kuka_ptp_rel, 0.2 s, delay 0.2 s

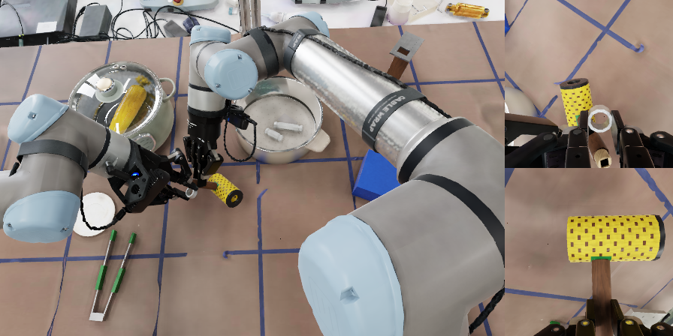R joints 116 -46 63 -76 -65 -286, 458 130 120, -62 20 -76, -69 -61 40, 17. L joints -85 -86 -124 -65 61 150, 414 144 171, -3 -49 -87, -61 70 -37, 23. Camera 174 -15 800, 41 3 -91, -2 -100 -5

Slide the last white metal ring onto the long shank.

R: GRIP(0.4)
L: PTP_REL {A1 -1.04, A2 -1.31, A3 -0.96, A4 3.47, A5 -0.22, A6 -2.07}
L: GRIP(0.1)
